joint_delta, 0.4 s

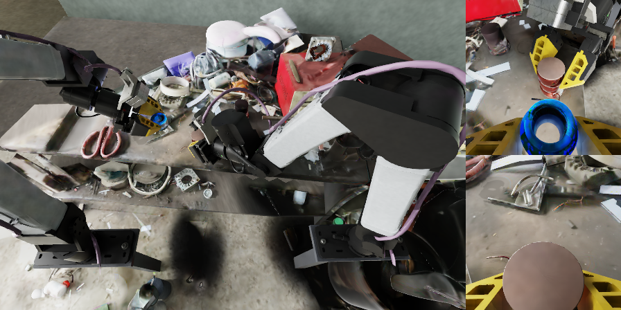R joints 56 111 42 39 5 3, 271 68 42, 55 67 -50, 77 -64 -1, 43. L joints 0 98 58 -51 59 92, 281 168 117, 0 -85 -52, -100 3 -3, 37. Camera -86 -7 547, 52 -2 -85, -2 -100 1

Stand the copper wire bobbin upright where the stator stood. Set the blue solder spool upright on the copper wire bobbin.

R503504495505510499457 L498510497486505500463
